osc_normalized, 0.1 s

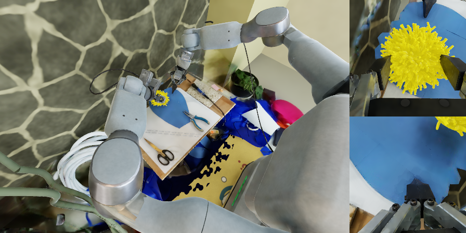R 598 -228 12, 0 54 -84, 91 36 23, 0. L 606 -121 66, 10 -55 -83, -98 -17 0, 65. Camera 228 259 763, 30 -41 -86, -81 -59 0

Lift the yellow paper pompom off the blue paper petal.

[0.001, 0.002, 0.000, 0.000, 0.000, 0.000, 1.00, 0.000, -0.001, -0.006, 0.000, 0.000, 0.000, -0.25]
